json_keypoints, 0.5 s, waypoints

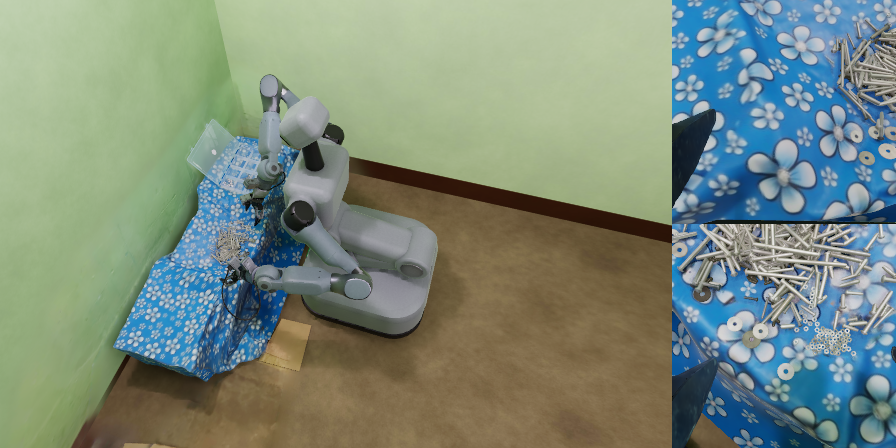R 318 43 109, 30 32 -90, 72 -69 0, 101. L 303 335 119, 79 -21 -57, -28 -96 -3, 101. Camera -427 1140 1839, 17 -56 -81, -96 -29 0
{"right": {"points": [281.9, 5.1, 216.6, 274.0, 84.8, 108.8, 361.2, 1.5, 108.3]}, "left": {"points": [207.4, 360.1, 187.9, 285.7, 276.3, 117.7, 319.4, 392.9, 121.1]}}

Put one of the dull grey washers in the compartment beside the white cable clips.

{"right": {"points": [285.9, 46.8, 204.5, 294.4, 102.8, 89.7, 338.7, 25.7, 89.8]}}
